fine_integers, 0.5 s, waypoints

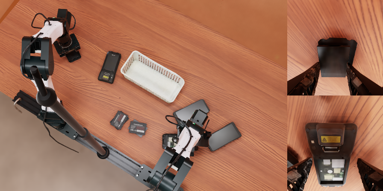R 202 -252 24, -3 0 -100, -86 -51 3, 82. L 297 403 23, -3 -1 -100, 85 -52 -2, 52. Camera -54 -205 1394, 24 15 -96, 52 -85 0
20166,-25216,2432,27138,-15537,-430,8231,29694,40334,2303,-27367,-15382,434,5181

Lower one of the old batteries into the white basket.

26490,-23803,9043,28676,-13081,383,9130,32443,36875,12155,-28505,-13470,-1244,4530
